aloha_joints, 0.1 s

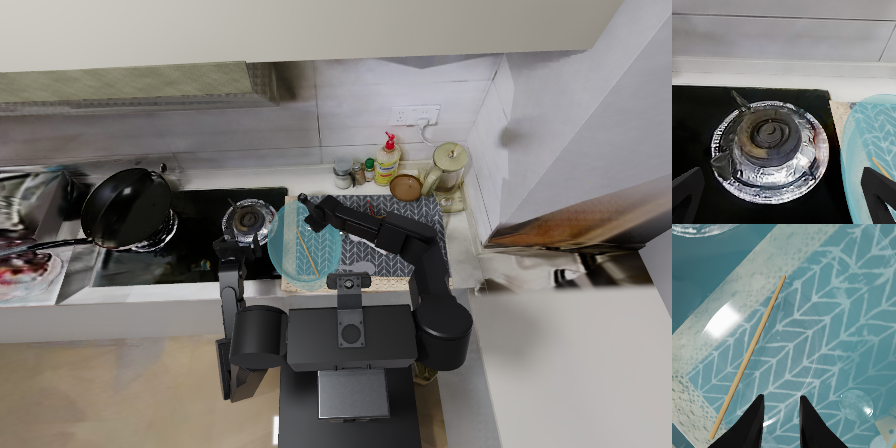R joints -58 5 74 -77 -62 -20 74, 467 101 133, 11 29 -95, 72 -68 -12, 21. L joints -7 -18 18 118 26 -5 -46, 401 347 199, 93 1 -37, 2 -100 3, 100. Camera -171 23 1298, 48 0 -88, -3 -100 -2
[-0.122, -0.318, 0.307, 2.051, 0.448, -0.082, -0.806, 1.00, -1.007, 0.088, 1.294, -1.343, -1.087, -0.351, 1.295, 0.21]

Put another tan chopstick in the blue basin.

[-0.122, -0.318, 0.307, 2.051, 0.448, -0.082, -0.806, 0.99, -1.059, 0.174, 1.322, -1.378, -1.144, -0.268, 1.269, 0.22]
